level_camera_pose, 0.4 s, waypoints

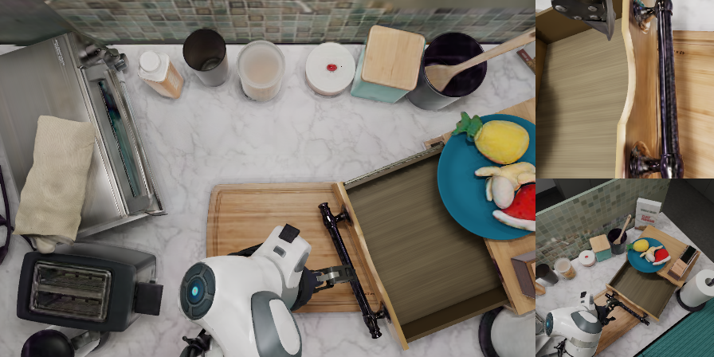R 121 872 -156, 55 83 -9, -80 50 -32, 87. Camera 1070, -1 100 5, 100 1 0
R530718211555583491420550468087

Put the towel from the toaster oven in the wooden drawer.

R505706238545589495411544488087
